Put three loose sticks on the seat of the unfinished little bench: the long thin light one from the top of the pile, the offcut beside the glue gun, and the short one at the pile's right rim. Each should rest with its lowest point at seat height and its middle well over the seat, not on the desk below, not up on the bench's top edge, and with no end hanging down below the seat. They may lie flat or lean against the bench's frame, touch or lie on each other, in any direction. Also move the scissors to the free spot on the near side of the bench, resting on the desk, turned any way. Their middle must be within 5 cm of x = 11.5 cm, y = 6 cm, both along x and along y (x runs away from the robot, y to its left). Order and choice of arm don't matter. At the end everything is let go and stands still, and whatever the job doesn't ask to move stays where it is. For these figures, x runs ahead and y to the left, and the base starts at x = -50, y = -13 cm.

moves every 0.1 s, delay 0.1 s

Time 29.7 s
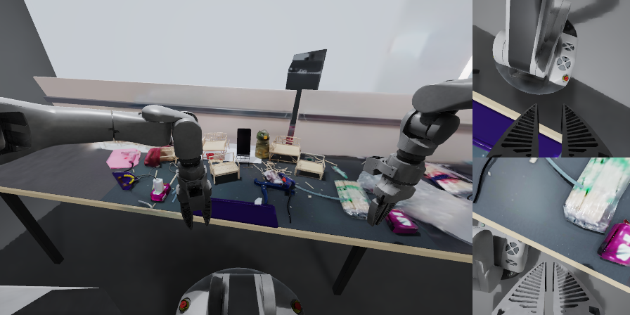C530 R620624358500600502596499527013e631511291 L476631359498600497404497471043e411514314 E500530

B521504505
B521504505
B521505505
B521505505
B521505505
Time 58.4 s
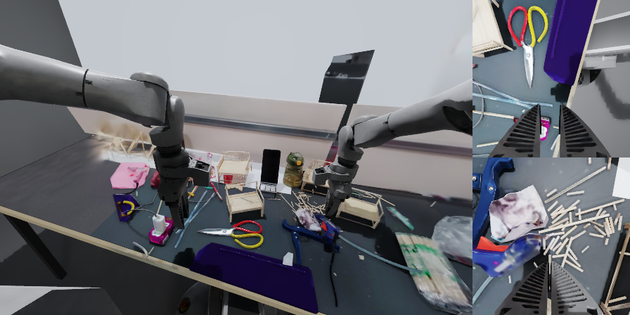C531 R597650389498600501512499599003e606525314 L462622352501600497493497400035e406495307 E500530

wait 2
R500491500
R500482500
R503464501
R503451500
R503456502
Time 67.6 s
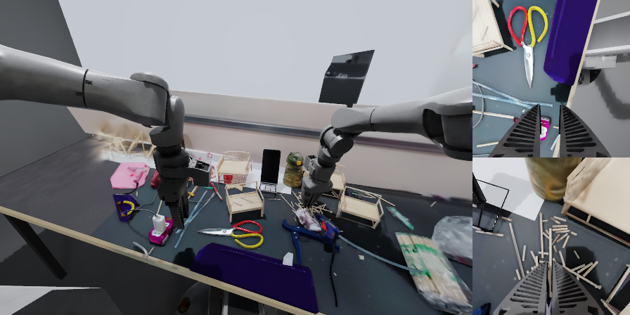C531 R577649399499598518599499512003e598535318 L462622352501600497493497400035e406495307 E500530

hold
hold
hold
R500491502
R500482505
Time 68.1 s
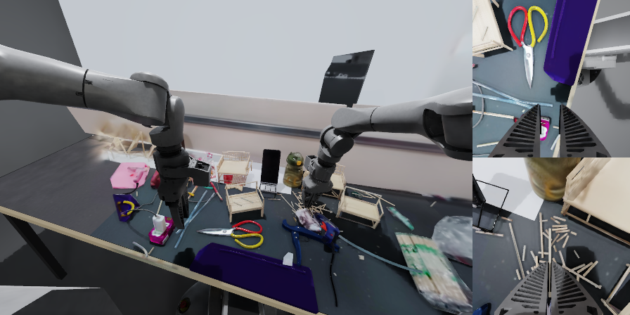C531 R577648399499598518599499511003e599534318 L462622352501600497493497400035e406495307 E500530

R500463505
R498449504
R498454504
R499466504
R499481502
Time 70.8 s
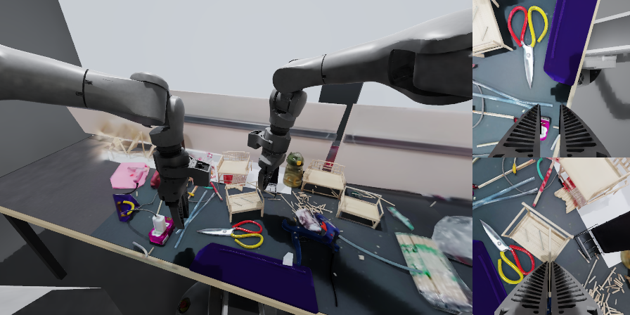C531 R521620389487598511561499580003e578516326 L462622352501600497493497400035e406495307 E500530

R471535496500488501500
R487537500500493501500
R499528501
R499519498
R501510499
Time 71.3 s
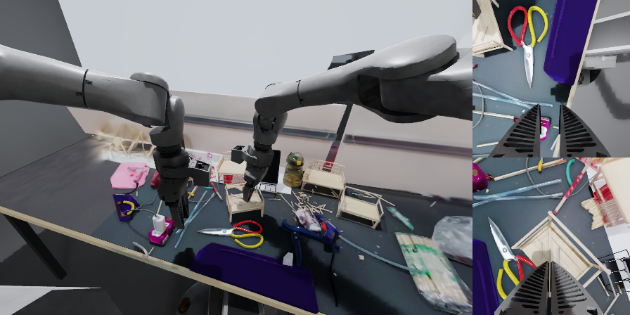C531 R513633389484598510550500586003e571522327 L462622352501600497493497400035e406495307 E500530

R503506501
R503504501
R502504500
R502504500
R502503500
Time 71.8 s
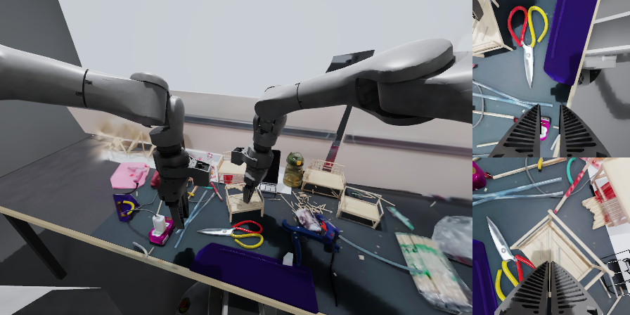C531 R513634389484598510550499586003e571523327 L462622352501600497493497400035e406495307 E500530

R501502500
hold
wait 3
R500499500500500499510
R500499500500500500510
R501492499499501500507
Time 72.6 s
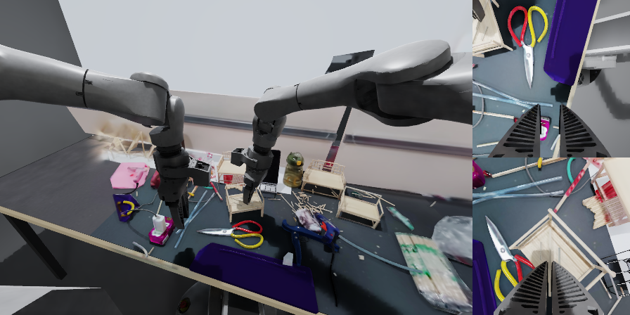C531 R513634389485598510550499586011e572522327 L462622352501600497493497400035e406495307 E500530

R501485499
R503470493
R503458485
R509458478
R513464471
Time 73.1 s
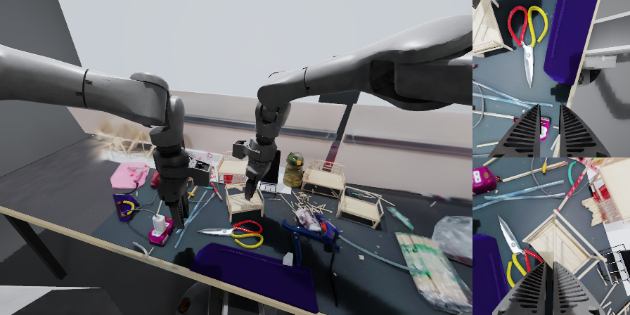C531 R515621383485598509551500586011e577515326 L462622352501600497493497400035e406495307 E500530

R512476476
R508485484
R503492492e507486496
R500495498e501489498
R496495502
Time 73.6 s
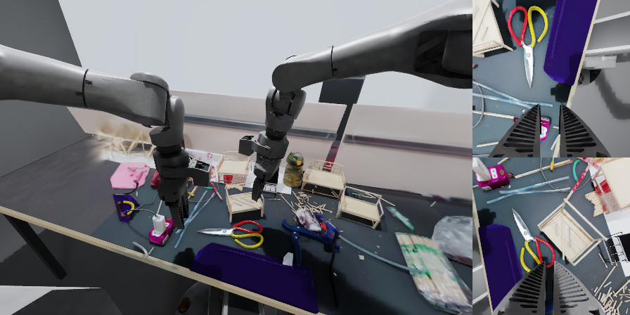C531 R520616375485598509551499586011e585508323 L462622352501600497493497400035e406495307 E500530

R496497499
R497498499
R498498500
R498498500
hold
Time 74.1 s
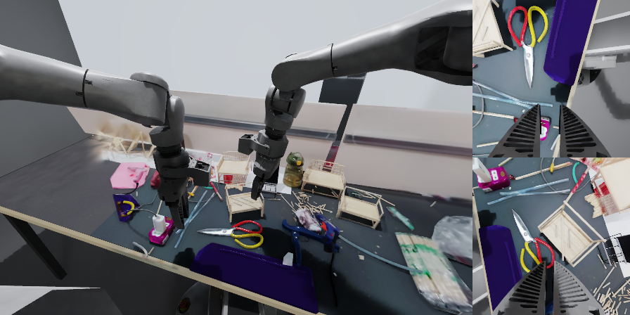C531 R519615375485598509551500586011e585507323 L462622352501600497493497400035e406495307 E500530

hold
hold
hold
hold
hold
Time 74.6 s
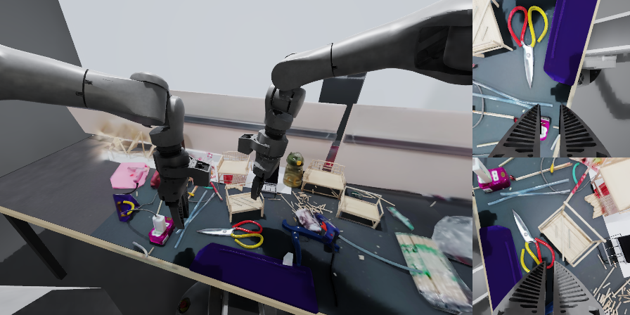C531 R519615375485598509551500586011e585507323 L462622352501600497493497400035e406495307 E500530

hold
hold
hold
hold
hold
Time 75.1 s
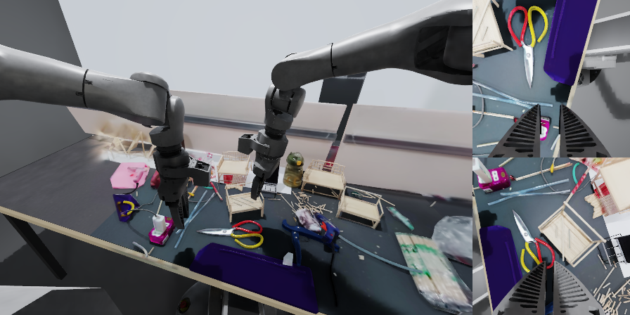C531 R519615375485598509551500586012e585507323 L462622352501600497493497400035e406495307 E500530

done
